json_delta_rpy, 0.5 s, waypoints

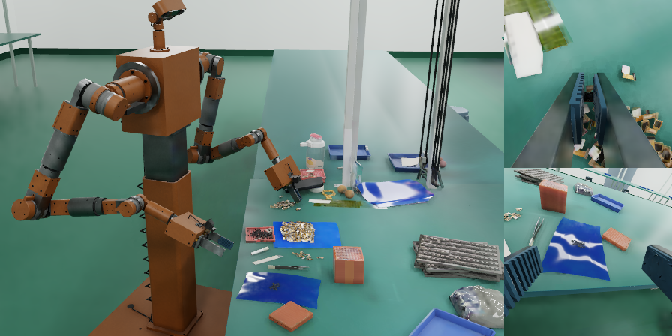R 385 -379 116, 93 1 -36, 12 -95 28, 88. L 436 236 29, 56 -10 -82, -17 -98 0, 7. Camera 943 -1679 875, -32 88 -34, 94 34 0

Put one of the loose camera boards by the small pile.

{"left": {"position": {"x": 3.6, "y": -2.4, "z": 19.1}, "rotation": {"roll": -0.2, "pitch": -0.7, "yaw": -0.3}, "grip": 0.03}}
